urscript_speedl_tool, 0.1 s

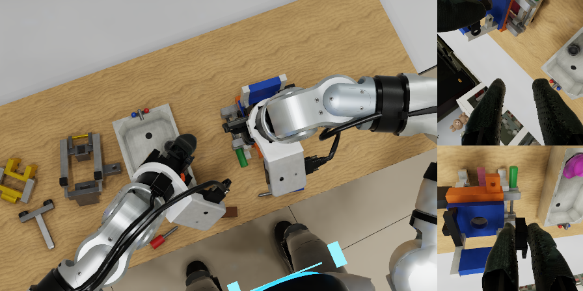R 47 747 220, -21 96 15, -93 -15 -34, 9. L -51 722 190, 27 68 68, -56 68 -47, 24. Camera 951, 0 97 26, 100 0 0

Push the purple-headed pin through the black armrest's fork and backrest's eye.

speedl(in_tool([-0.003, -0.022, 0.068, 0.27, -0.01, -0.03]), a=5) # right
rq_move(255) # right
speedl(in_tool([-0.061, 0.023, 0.004, -0.15, -0.63, -0.27]), a=5) # left
rq_move(168) # left
